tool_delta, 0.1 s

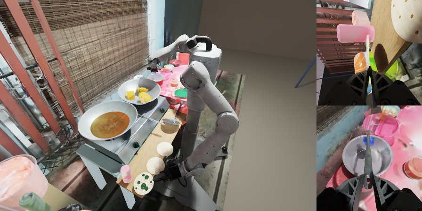R -36 699 1463, 6 76 65, 100 -4 -5, 16. L -29 846 376, -95 24 -21, 24 97 5, 4. Camera 1103, 0 62 78, 100 0 0

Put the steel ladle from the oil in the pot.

R497500504500500500484 L500500500500500500496
